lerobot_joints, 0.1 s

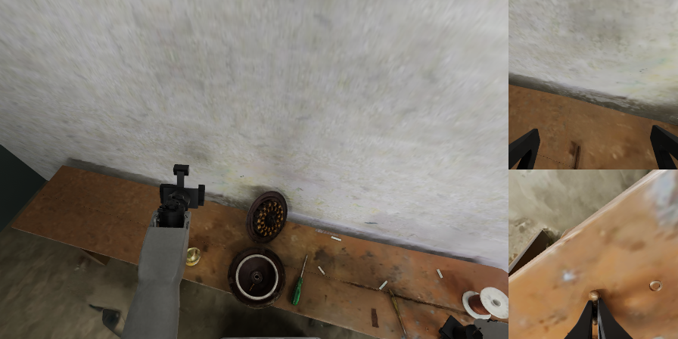R joints 6 -56 53 56 58 20 15, 178 -591 14, 0 1 -100, 77 64 1, 5. L joints -6 8 1 -96 0 39 0, 595 294 333, 78 9 -62, 1 -99 -13, 89. Torso joints -194. Base. Camera 162 59 1063, 57 0 -82, 0 -100 -1
{"right_j1.pos": 5.6, "right_j2.pos": -56.4, "right_j3.pos": 52.7, "right_j4.pos": 55.7, "right_j5.pos": 58.1, "right_j6.pos": 20.1, "right_j7.pos": 14.8, "right_grip.pos": 5, "left_j1.pos": -5.9, "left_j2.pos": 7.7, "left_j3.pos": 1.1, "left_j4.pos": -96.5, "left_j5.pos": 0.4, "left_j6.pos": 39.2, "left_j7.pos": -0.3, "left_grip.pos": 99, "t1.pos": -193.7, "forward.pos": 0.0, "left.pos": 0.0, "turn_left.pos": 0.0}

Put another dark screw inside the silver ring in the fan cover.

{"right_j1.pos": 5.7, "right_j2.pos": -56.6, "right_j3.pos": 52.7, "right_j4.pos": 56.9, "right_j5.pos": 57.5, "right_j6.pos": 20.0, "right_j7.pos": 16.3, "right_grip.pos": 0, "left_j1.pos": -5.9, "left_j2.pos": 7.7, "left_j3.pos": 1.1, "left_j4.pos": -96.5, "left_j5.pos": 0.4, "left_j6.pos": 39.2, "left_j7.pos": -0.3, "left_grip.pos": 99, "t1.pos": -193.7, "forward.pos": -0.1, "left.pos": -0.1, "turn_left.pos": 0.0}
